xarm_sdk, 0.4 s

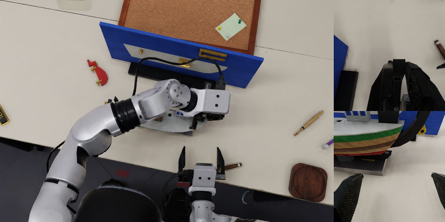R 234 -112 50, 96 15 -25, 16 -99 0, 80. L 321 -137 114, 6 -72 -69, -100 -4 -4, 13. Camera 82 -54 940, 26 5 -96, 20 -98 0
right.set_servo_cartesian([233.9, -112.0, 49.7, -179.4, -75.4, 8.5])
right.set_gripper_position(836)
left.set_servo_cartesian([321.0, -136.8, 114.0, -176.7, -46.5, -90.0])
left.set_gripper_position(131)

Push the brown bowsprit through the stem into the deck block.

right.set_servo_cartesian([234.4, -112.2, 50.2, -180.0, -75.3, 9.2])
right.set_gripper_position(849)
left.set_servo_cartesian([311.3, -142.7, 116.2, -178.2, -47.0, -90.4])
left.set_gripper_position(0)
